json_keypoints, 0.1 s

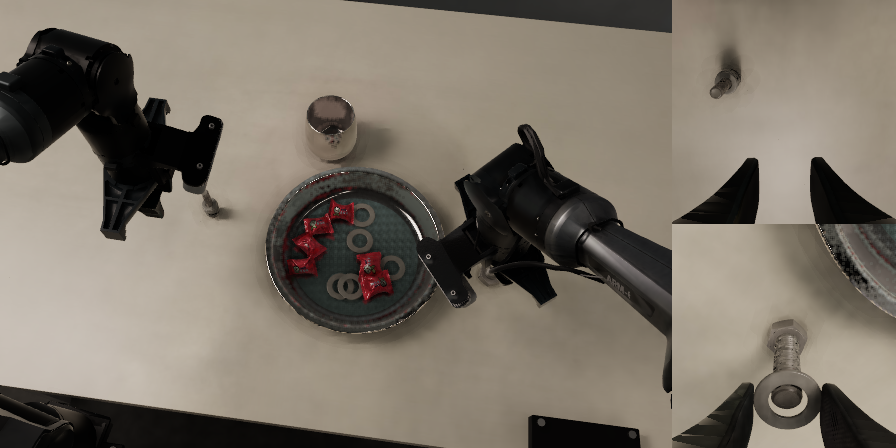R 276 -179 81, 14 -20 -97, 82 58 0, 35. L 274 228 132, -1 0 -100, -100 4 1, 27. Camera -13 -19 741, 42 6 -91, 13 -99 0
{"right": {"points": [258.8, -155.4, 197.2, 253.2, -195.2, 80.9, 298.1, -163.3, 80.8]}, "left": {"points": [275.3, 228.0, 251.9, 250.5, 228.8, 132.1, 297.9, 227.0, 131.7]}}

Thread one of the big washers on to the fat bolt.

{"right": {"points": [261.6, -158.9, 193.1, 258.5, -197.1, 76.7, 298.5, -168.7, 76.7]}, "left": {"points": [275.3, 228.0, 251.9, 250.9, 228.8, 132.1, 297.7, 227.0, 131.7]}}
